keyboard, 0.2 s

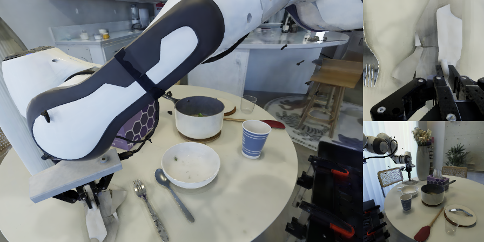R -223 387 288, 1 100 0, -86 1 -51, 10. Camera 435, -1 50 87, 100 2 0

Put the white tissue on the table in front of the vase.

> a1 f1 z30
